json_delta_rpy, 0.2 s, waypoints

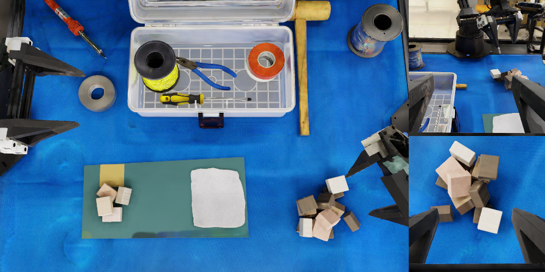R -118 -250 146, -26 48 -84, 87 49 1, 63. L -6 187 287, -2 -100 1, -100 2 3, 63. Camera -159 6 785, 20 1 -98, 1 -100 -1

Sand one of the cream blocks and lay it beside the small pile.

{"right": {"position": {"x": -7.4, "y": -0.1, "z": 1.9}, "rotation": {"roll": -1.3, "pitch": -0.4, "yaw": 1.0}}}
